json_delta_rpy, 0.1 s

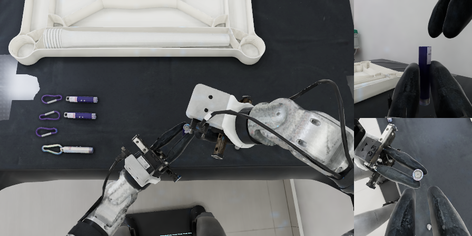R 273 -79 178, 22 52 -83, 92 -40 -1, 13. L 277 -50 134, 55 -76 35, -81 -59 1, 12. Camera 149 -8 719, 26 -5 -96, -11 -99 3

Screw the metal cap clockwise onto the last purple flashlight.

{"right": {"position": {"x": -1.5, "y": -2.1, "z": -2.3}, "grip": 0.18}, "left": {"grip": 0.00}}
